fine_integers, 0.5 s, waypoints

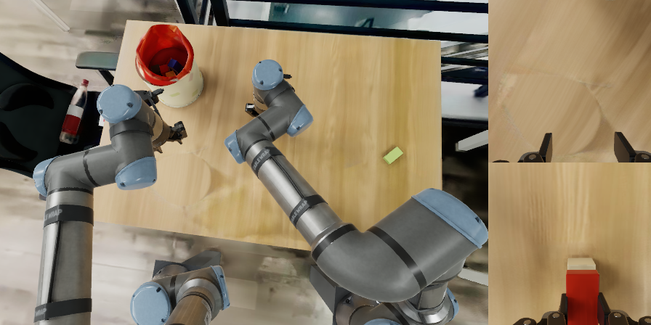R 608 62 61, -1 0 -100, 1 -100 0, 30. L 441 325 220, -1 0 -100, 51 -86 0, 61. Camera 266 29 1027, 18 9 -98, 13 -99 -7
60809,6241,6060,-31410,-111,110,2970,44055,32545,22047,-30266,-8326,109,6055

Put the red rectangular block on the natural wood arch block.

61005,6133,5032,-31403,-74,85,5971,44062,32537,22050,-30261,-8350,102,6010
